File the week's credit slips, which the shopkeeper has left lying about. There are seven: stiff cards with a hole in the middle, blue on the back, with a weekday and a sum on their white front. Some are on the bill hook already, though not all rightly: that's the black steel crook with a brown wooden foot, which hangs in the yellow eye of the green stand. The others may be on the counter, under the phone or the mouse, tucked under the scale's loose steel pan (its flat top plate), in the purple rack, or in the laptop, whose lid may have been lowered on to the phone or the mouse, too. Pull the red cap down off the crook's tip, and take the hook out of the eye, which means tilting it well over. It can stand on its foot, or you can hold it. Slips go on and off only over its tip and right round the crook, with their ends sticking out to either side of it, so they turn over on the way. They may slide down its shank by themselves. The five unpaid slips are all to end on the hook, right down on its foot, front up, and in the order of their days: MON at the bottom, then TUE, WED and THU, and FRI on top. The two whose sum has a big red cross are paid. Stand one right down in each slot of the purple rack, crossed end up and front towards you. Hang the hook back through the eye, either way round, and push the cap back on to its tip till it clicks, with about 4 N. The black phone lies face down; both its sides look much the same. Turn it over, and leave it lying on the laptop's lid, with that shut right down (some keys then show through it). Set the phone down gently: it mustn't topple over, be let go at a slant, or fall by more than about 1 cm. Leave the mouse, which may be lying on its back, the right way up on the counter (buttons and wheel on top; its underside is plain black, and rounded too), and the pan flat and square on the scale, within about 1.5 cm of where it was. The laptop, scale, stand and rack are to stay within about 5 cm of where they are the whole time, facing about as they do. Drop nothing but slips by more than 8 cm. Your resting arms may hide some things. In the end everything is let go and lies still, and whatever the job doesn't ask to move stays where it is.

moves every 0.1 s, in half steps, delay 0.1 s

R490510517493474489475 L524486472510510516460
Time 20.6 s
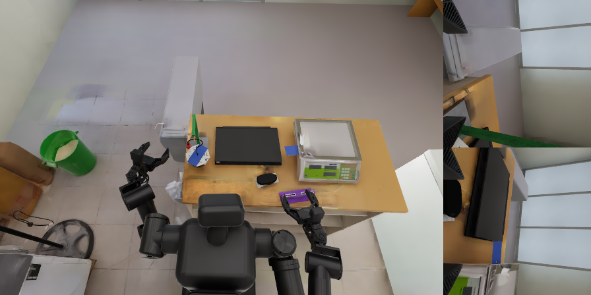C561 R583775347480528594598500521103e572738208 L420776409532528590594499467104e425804289

R479522534487448479475 L549474441518520533460
R478524546485434471479 L571476413521528544460
R479524550484428469490e674484616 L581474402525532552462e455472355
R480524552484428469500e660478642 L592484406525532554478e444454353
R480526552482428469500 L598498411524530556487
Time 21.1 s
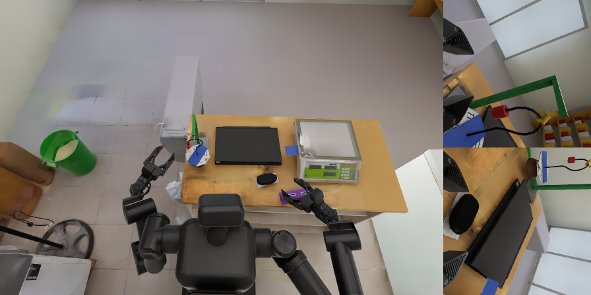C561 R577782355445547569574488567079e603737227 L436766392543521588579539453053e420801269

R479528550482428469500 L615512429523532554500
R480526554484428469500 L624522443522532550500
R478524555484428469500 L633536464519530543500e425460487
R476524555482428469500 L637544479518528539500e428480534
R473534552485434473500 L640550493514526534500
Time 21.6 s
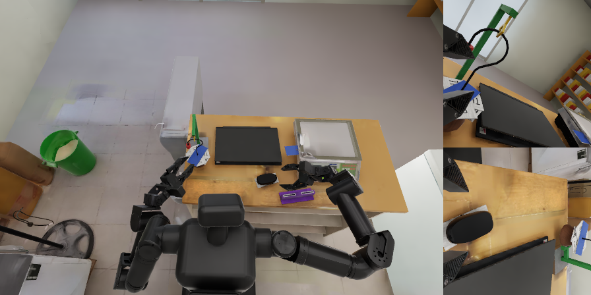C561 R572790366433572515512491599079e626732271 L465768379553523582539579452044e407791253

R471546548486438475500 L635550506513524530500
R471562524490464486500 L635548515517522527500
R468566506497490495500 L632546518517522527500e542546589
R489544490 L634546517514522525500
R494514491 L629542522516520525500
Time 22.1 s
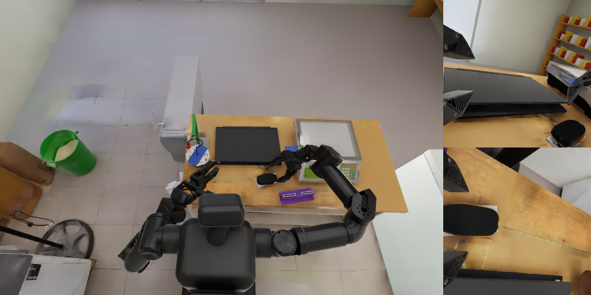C561 R566801374443581488478499597079e624730301 L497783382560529574506591460044e407797273

L628544520517520527500
L626544521517518527500
L612542522513516521500
L594540524510512516500
L563538530508506508500
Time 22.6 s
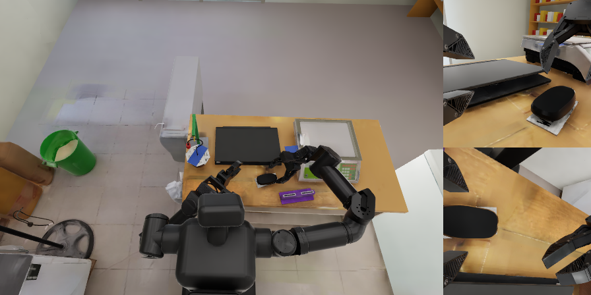C561 R565802373443581487477500597079e624730301 L527796387564534569479594473044e422803291

L544536530e518498541
L519524520e505496528
L508504506
hold
hold
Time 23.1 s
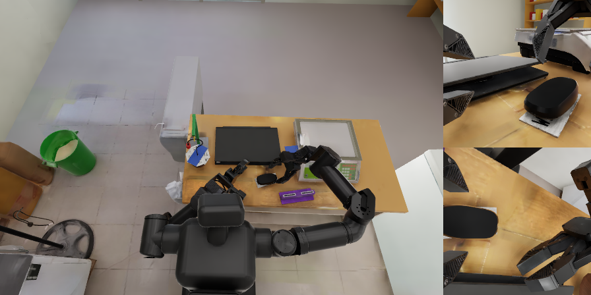C561 R565802373444582487477500597079e624730301 L535801391564534569477594476044e427803298

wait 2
R494516499499502502500 L499504515
R485530497499506502500 L498508527
R484536494 L498506535
R486532491498504500500 L498500535
R490530494 L500498533e495490538
R497528497 L500498533e493488541
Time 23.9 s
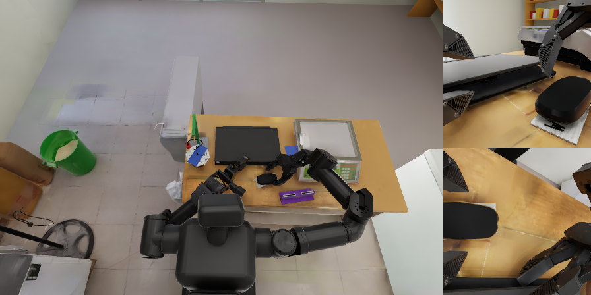C561 R562809373442581489481500598079e624731302 L535803398564534569477594475044e427802301

R500516498500498500468 L499486523
R500506500500500500468 L497474515502498501500
R500500502500500500475 L499464513
R500500500500500500489 L498468511
R500500500500500500489 L497468511503496497500
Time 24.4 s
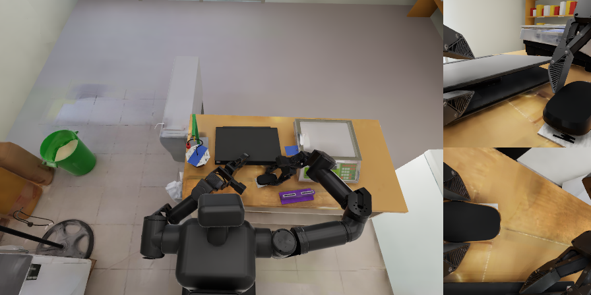C561 R562812372442581489481500598059e624732303 L535802400564536568475593474045e427801307

R500500500500500500489 L497470511503496497500e493492520
L498468511505498497500e489490523
L498470509506500499500
L498470509
L498474509503498497500
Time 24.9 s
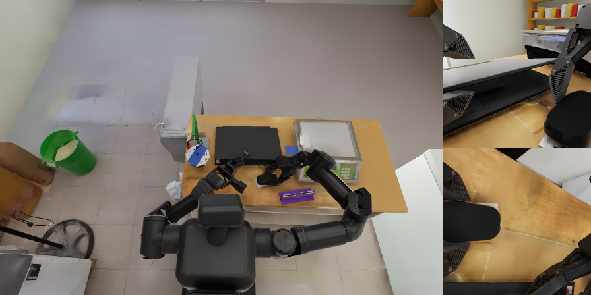C561 R562812372442581489481500598059e624732303 L535798401563535569476594475045e426800310

L498476509
L498480509
L498480507e495494512
L498482507e495494512
L499484506
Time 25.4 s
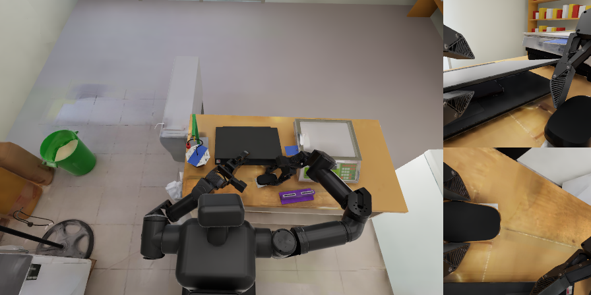C561 R562812372442581489481500598059e624732302 L535797401563535569477594474045e426799311

L499486506
L498486507
L498486507
L498486507
R500470500 L497454515505496497500
R500438500499500502490 L498420525507492494500
R491406506497504515490 L499394539508490492500
R487396507494508526490 L499390546508492492500
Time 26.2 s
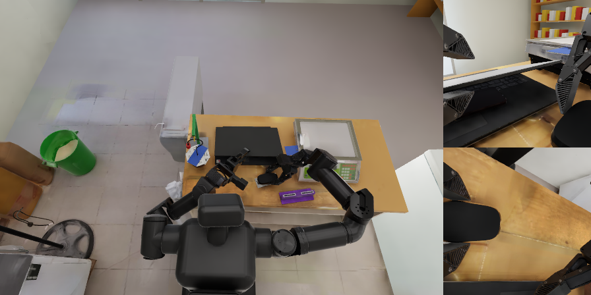C561 R561805371440579487481502598059e624731301 L535789404561533572478594475045e428798314

R484388504487512540490 L499392556511492493500e522468565
R483380504482514552490 L499394562511490493500e519462571
R483380504480516554490 L498402568509490496500
R482384502480516552490 L499408572509490494500
R484388500478514553490 L498416579509490494500
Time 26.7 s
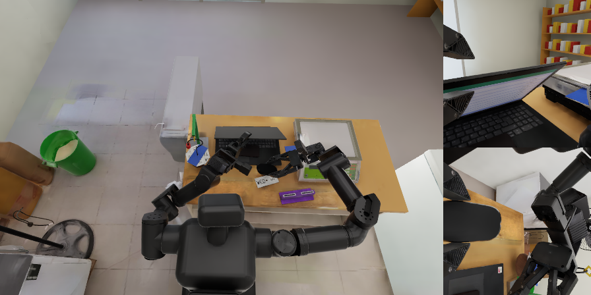C561 R555774371412545485489512599059e625730297 L535768417557528577483596478045e434791328

R484390500480514552490 L497422583509492494500e512444567
R487416499485512539490 L499430589509492496500e506436568
R491436496489508530490 L497436591510490500500
R496466499494504516490 L496448585507490496500
R500492500 L498456577507492496500
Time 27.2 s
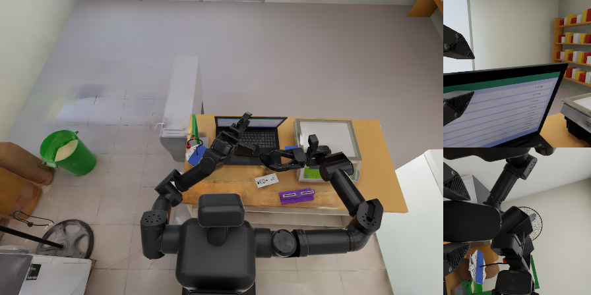C561 R551752370401508490492524597059e626730293 L535755438552522582488597481045e439779341

L497466563505494497500e503452536
R500496500 L498474552505496497500e494452534
R500496500 L495478547506496501500
R500496502 L493484547504494499500
R502496501 L496488491504496499500
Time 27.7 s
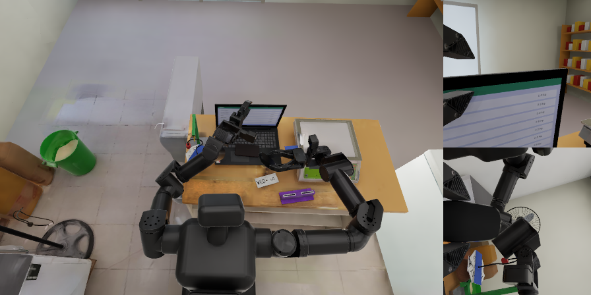C561 R551752370401507490492525597059e626730293 L535749452549518585491598484045e440771347

R502496501 L495492435504500501500e466508494
R500496502 L503504392519518510540e420520484
R500496502 L500508381536528520540
R502496501 L490516383547534524531
R502496501 L492520381552540529512
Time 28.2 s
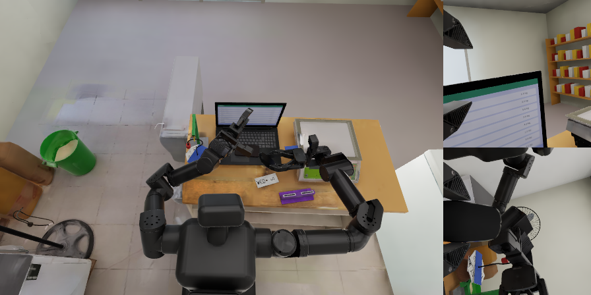C561 R551752370401507490492525597059e626730293 L536746432559504581483598507077e427773344

R500496502 L483522387555538530500
R500496502 L485516388557540530500
R500496502 L487516388555540530500
R502496501 L486510390557538530500
R502496501 L488508390557540530500
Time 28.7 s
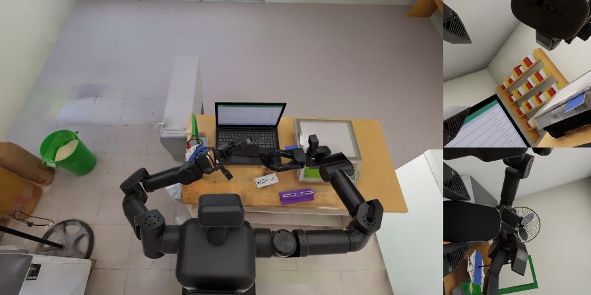C561 R551752370401507490492525597059e626730293 L535748400586488550474573563084e400767337

R500496502 L488508390556540528500
L490502391556538528500e460460489
L494504390556538528500
L521496435537524516500
L546494479514510507500
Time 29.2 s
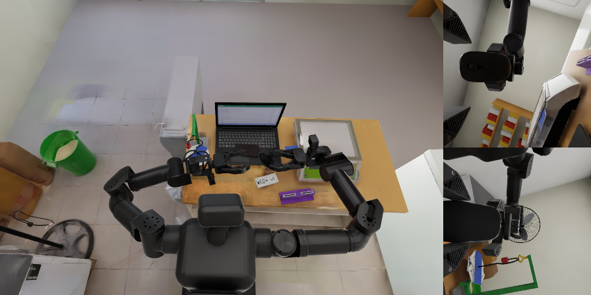C561 R551752370401507490493525597059e626730293 L534750372599495512490528595084e390757334

L537496491504504501500
L513496495
hold
hold
hold
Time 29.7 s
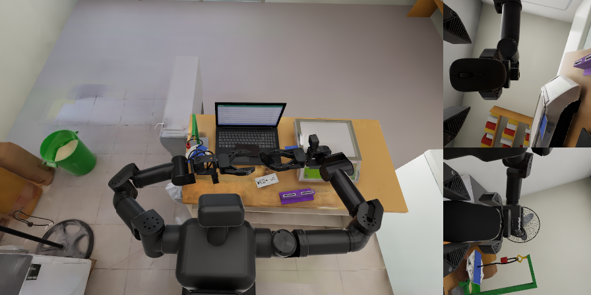C561 R551752371401507491493525597059e626730293 L539749370600496509492524597084e394757338

L519502502498502499500
L533502502497502497500
L531502501
L525502500497502497500
L523502503
L521502501
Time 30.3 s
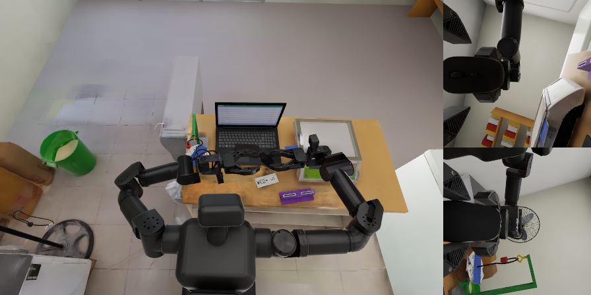C561 R551752371401507491493525597059e626730293 L545750371600494508494525597084e399759341

L515500501
L511500502
L513500503
L515500503
L515500501
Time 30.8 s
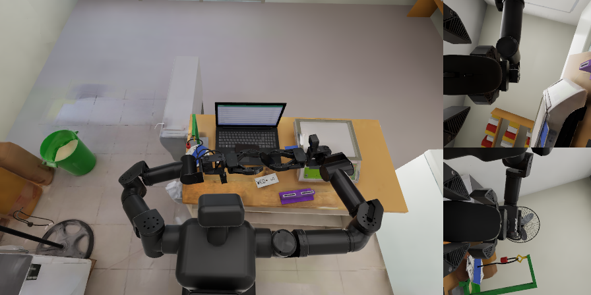C561 R551752371401507491493525597059e626730293 L549750371600494507494526596084e402760343

L513500501
L506500501500500500462
L502500501500500500462
L500500502500500500470
L500500502500500500488
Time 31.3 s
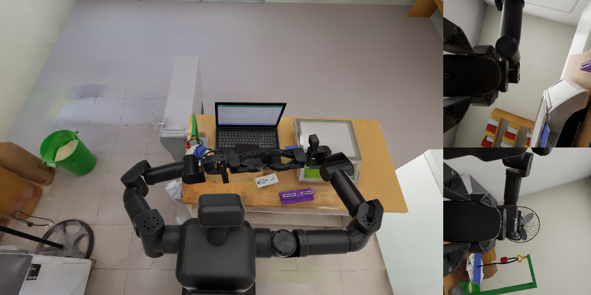C561 R551752371401507491493525597059e626730293 L551749371600494507495526596058e404761344

L500500502500500500489
L500500502500500500489
L500500502500500500489
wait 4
R500500498500500500521
R500500498500500500521
R500500500500500500517
R502500500500500500507
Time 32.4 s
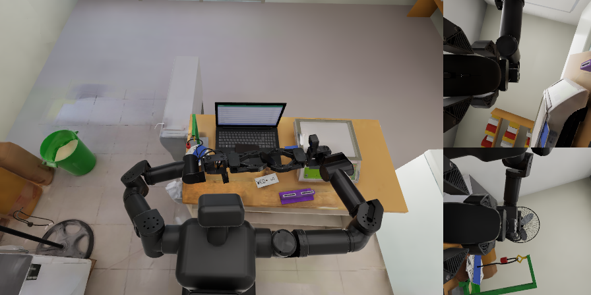C561 R551751370401507491493525597075e626730293 L551750371600494507495526596058e404761344

hold
hold
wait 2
R536500506
R570498508
R578510543508502482519 L469502499476506487490
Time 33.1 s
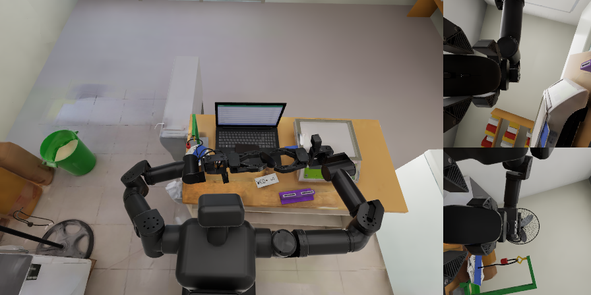C561 R556751370401506490492525596078e626730294 L551750371600494507495526596058e403761343

R571524571514500464519 L436506501451510475490
R549532599518500448515 L413520513437510470490
R534546615520500440506 L407522514432510467490
R490556605520498448500 L407522514430508466490
R456570589518498455500 L408524512432510467490
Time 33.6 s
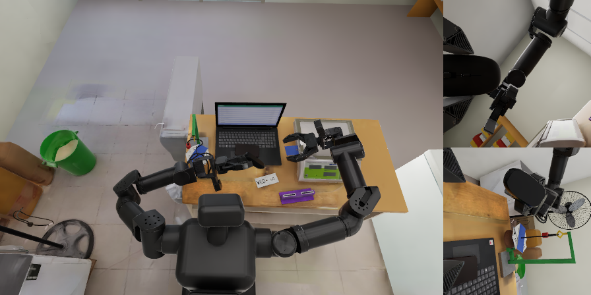C561 R570762391412546494500513599098e621727310 L534749371595470505517566573058e394767332

R433584570513498462500 L412528511430506467490
R422584560510498467500 L416530512429502470490
R416588553508498467500 L425534504429500470490
R414588554509496469500 L429538503429498472490e467512430
R422586544506496474500 L436544501426494475490e466508428
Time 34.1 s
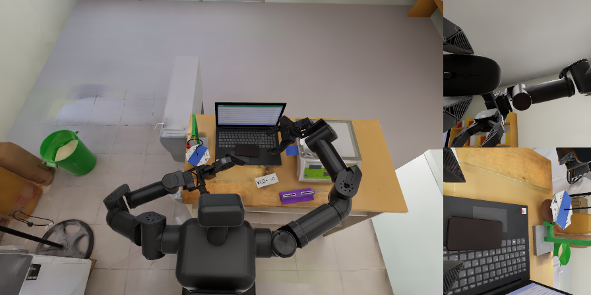C561 R553783410432573502503500600098e612725325 L513754373583452527544587520058e384769317

R432590535503498479500 L441546502424490475490
R453582518501498487500 L448550496425488479490
R466572502 L452552497426486483490
R487544499 L460554495425486487490
R495518497 L466556494425486489490
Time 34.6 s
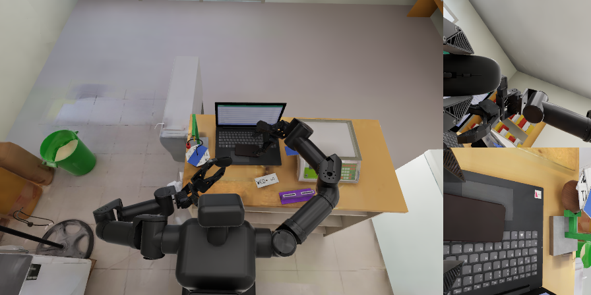C561 R540801417441581503501497600098e603728335 L499765375569468565562572469058e376767303

L473558492427486495490
L478560493426486499490
L488560493427488503490
L495560495430488507490e516520523
L502552501432490508490e538544548
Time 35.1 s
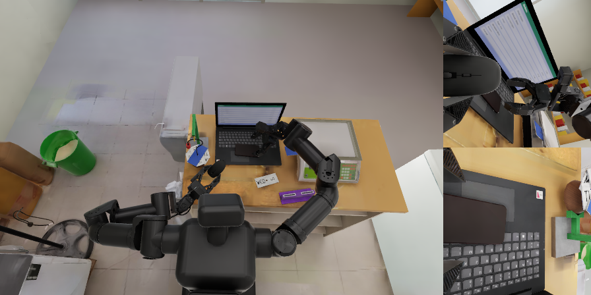C561 R540802416442581503501497600098e603728335 L492785374558523578569536437058e373762301

L507552504430490509490
L506560509431490511490e570548592
L508568508427492512490e577538599
L511562512452494505490e555532557
L509556518482496500490e528526512
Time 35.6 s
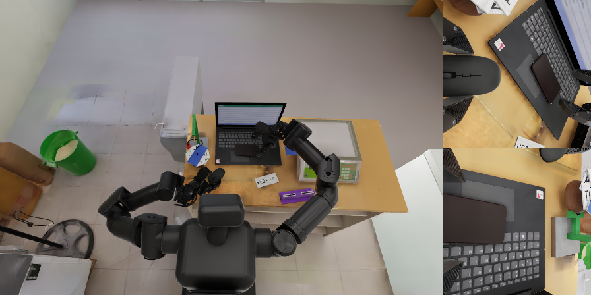C561 R540802416442581503501497600098e603728335 L492804373548568555573503432058e384772315

L502540501
L500518492
L501504498
hold
hold
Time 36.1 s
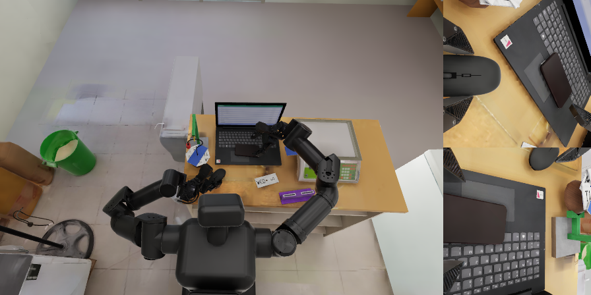C561 R540802416442581503501497600098e603729335 L493809374548571552574500432058e387775316

hold
L498508500
L498512500
L500512498
L500514498
L500516498
L499514496
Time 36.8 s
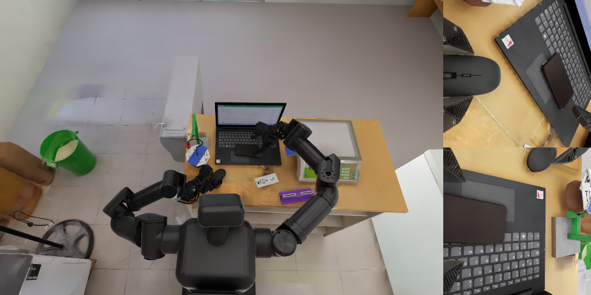C561 R540802416442581503501497600098e603729335 L494811374548570553574500432058e387775315

L498512499
L498514500
L498512499
L497516497
L500500500500500500490
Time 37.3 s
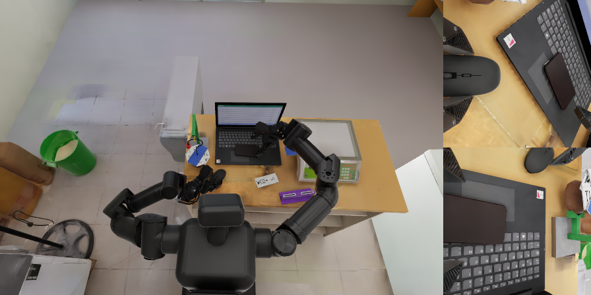C561 R540802416442581503501497600098e603729335 L494813375548570553574500433058e387776314

L500500500
hold
hold
hold
hold
R500506500500502500493 L498500500500500500515
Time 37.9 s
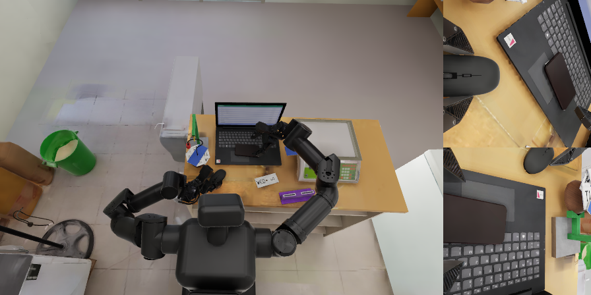C561 R540802416442581503501497600098e603729335 L494813375548570553574500433058e387776314

R498510500500504500493 L500500500500500500515
R497512497500504500494 L500500500500500500512
R497514495 L498500500500500500505
R497514497499504502500
R497514497
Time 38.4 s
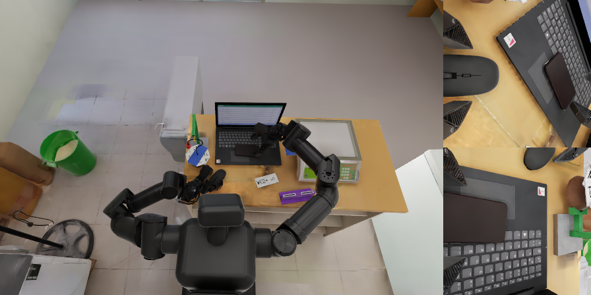C561 R539804417442581505503496600091e603729335 L494813375548570553574500432071e387776314

R497514497498504500500
R497510497
R497510495
R497512497500504500500
R497516497
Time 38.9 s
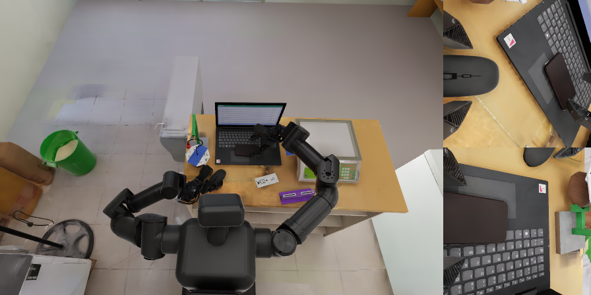C561 R538807417442581507506496600091e603730335 L494813375548570553574500432071e387776314

R497514495499504502500
R499514496
R499514496
R497514497498504500500
R498510499
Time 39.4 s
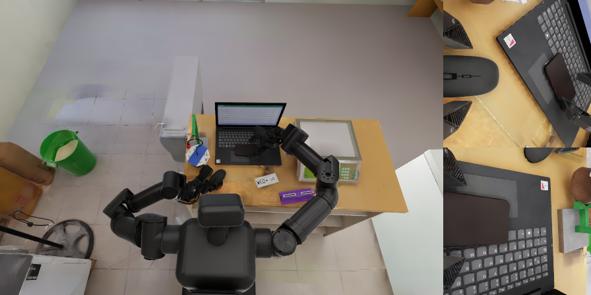C561 R538810417442581508509496600091e604731335 L494813375548570553574500433071e387776314

R497510495
R497512497
R497510497
R498510499
R500512500
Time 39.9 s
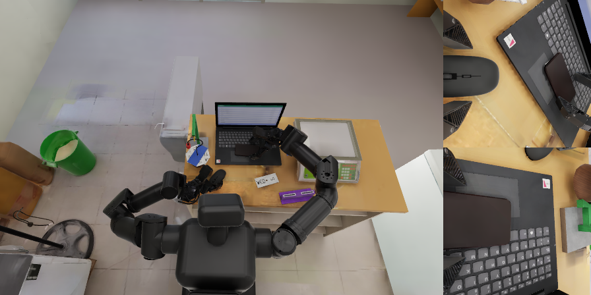C561 R537812416442581508510497599091e603732335 L494813375548570553574500433071e387776314

R500514498
R500514498
R500512498
R501512498
R500500500
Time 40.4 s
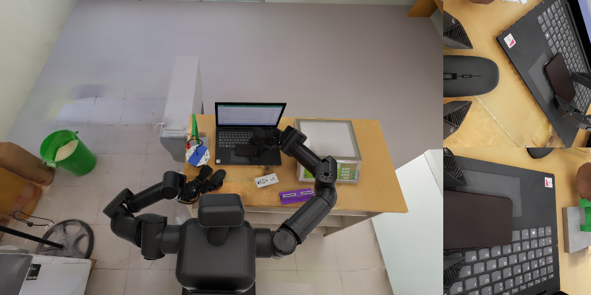C561 R537814417442581508510497599091e603733335 L494813375548570553574500433071e387776314

hold
hold
hold
R500496500
R500492500
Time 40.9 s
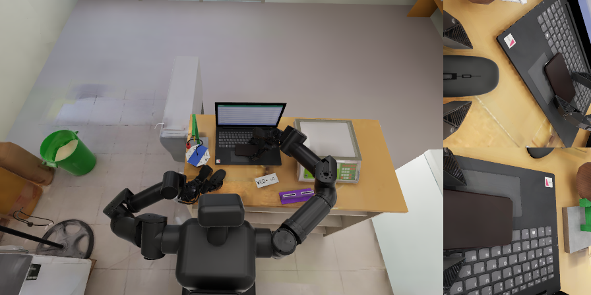C561 R537814417442581508510497599092e603733335 L494813375548570553574500433071e387776314

R500492500
R498494500500500502474
R500496500500500502474
R500498500500500502479
R500500500502500500490
